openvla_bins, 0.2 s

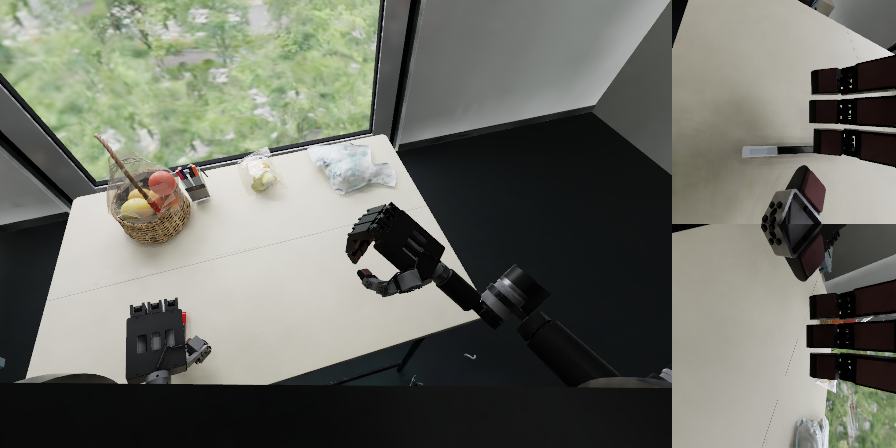R 49 90 753, -95 25 -19, -31 -71 63, 33, tips -22 93 160, -34 124 153, -39 144 129, -37 165 104. L -394 290 809, 40 -17 90, 90 26 -35, 32, tips -20 -100 155, -28 -130 147, -37 -150 124, -38 -168 97. Base. Camera 863, -1 -59 -81

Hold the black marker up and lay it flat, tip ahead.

122 133 128 159 144 110 69 128 128 128 128 128 128 128 128 128 128 128 128 131 127 127 118 150 155 66 128 128 128 128 128 128 128 128 128 128 128 128 128 128 128
